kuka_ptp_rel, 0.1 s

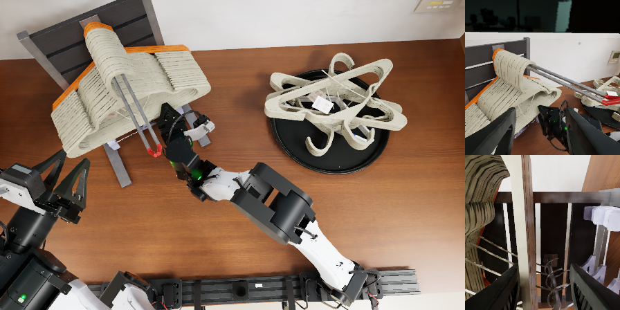R joints 52 137 81 53 34 92, 456 175 140, 95 31 -4, -4 -1 -100, 45. L joints 56 41 54 -29 78 12, 223 279 395, 92 -39 -6, -39 -92 6, 46. Camera 24 13 900, 36 -1 -93, -5 -100 -1

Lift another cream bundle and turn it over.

R: PTP_REL {A1 0.04, A2 0.04, A3 0.08, A4 0.11, A5 0.32, A6 0.03}
R: GRIP(45.9)
